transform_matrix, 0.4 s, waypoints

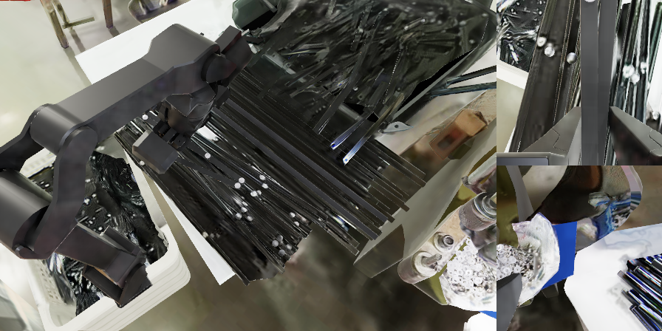R 354 -226 276, 75 1 -66, 1 -100 -1, 86. L 216 361 120, -14 31 -94, 94 33 -3, 14. Camera 98 11 713, 27 34 -90, 79 -61 0
right matrix: 0.656 0.009 0.754 0.354 0.000 -1.000 0.012 -0.226 0.754 -0.008 -0.656 0.276; gripper: 0.086
left matrix: -0.296 0.945 -0.140 0.216 0.895 0.325 0.305 0.361 0.334 -0.035 -0.942 0.120; gripper: 0.014

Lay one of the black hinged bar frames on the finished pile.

right matrix: 0.655 0.009 0.755 0.354 0.000 -1.000 0.012 -0.226 0.755 -0.007 -0.655 0.276
left matrix: -0.293 0.946 -0.139 0.222 0.897 0.322 0.304 0.359 0.332 -0.035 -0.943 0.107; gripper: 0.000
